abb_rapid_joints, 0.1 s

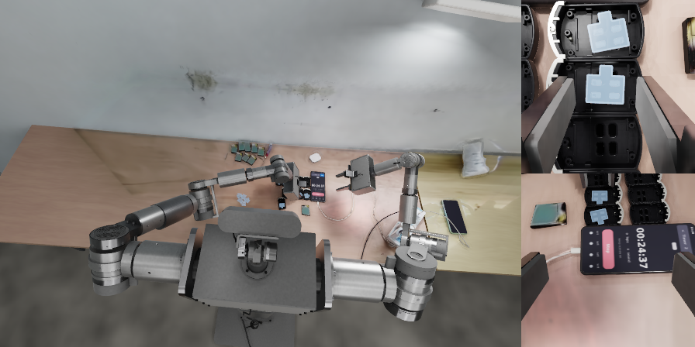R joints 136 -57 -99 -78 79 112 -67, 457 -321 148, 2 64 -77, 100 -4 -1, 62. L joints -132 -114 164 -59 -40 70 16, 447 -160 40, 1 -41 -91, -100 -2 -1, 30. Camera -125 -10 1236, 48 3 -88, 9 -100 1
T_ROB_R: MoveAbsJ [136.5,-56.8,-99.3,-77.7,78.8,111.7,-66.7], vmax, fine, tool0;
T_ROB_R: g_MoveTo 61.7;
T_ROB_L: MoveAbsJ [-132.4,-114.0,163.8,-58.7,-40.4,69.6,15.8], vmax, fine, tool0;
T_ROB_L: g_MoveTo 29.8;

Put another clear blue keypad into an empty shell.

T_ROB_R: g_MoveTo 61.1;
T_ROB_L: MoveAbsJ [-131.3,-112.8,159.1,-66.1,-37.3,78.0,17.1], vmax, fine, tool0;
T_ROB_L: g_MoveTo 28.9;
